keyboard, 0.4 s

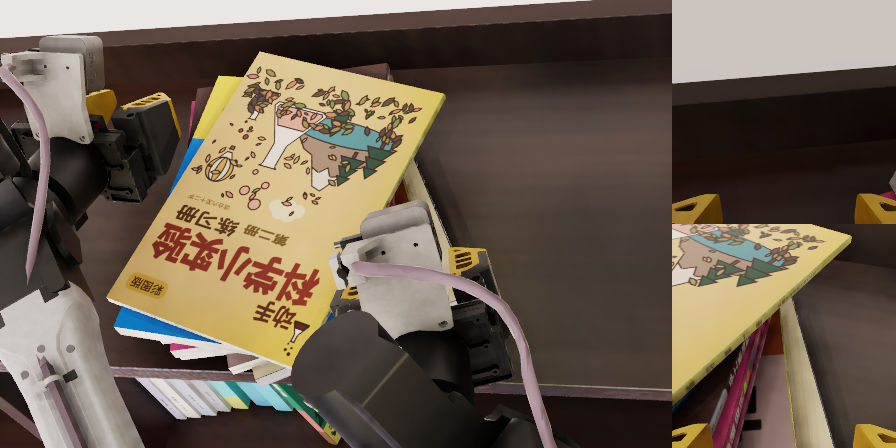R -142 666 404, -10 34 94, 99 -1 11, 49. L -375 662 604, 28 34 90, 96 -1 -30, 46. Camera 1115, -24 80 55, 96 29 0

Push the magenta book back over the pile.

-
